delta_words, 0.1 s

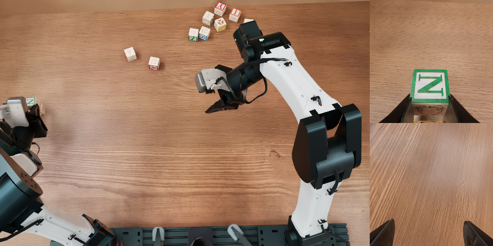R 58 759 324, -68 71 -20, -28 1 96, 60. L -445 841 334, -9 39 92, 99 -1 10, 29. Camera 901, 0 95 33, 100 0 0

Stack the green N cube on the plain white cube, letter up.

R right 0 open 1 L down 1 tipaway 0 close 11
